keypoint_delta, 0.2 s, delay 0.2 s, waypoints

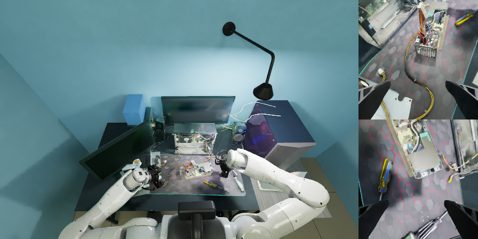R 274 1023 438, -16 97 19, 19 -16 97, 82. L -119 1032 401, 51 77 37, 48 10 -87, 82. Camera 1165, -1 76 65, 100 1 0

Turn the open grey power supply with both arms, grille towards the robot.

R479508515521502488503506492 L526506517492506483504510489
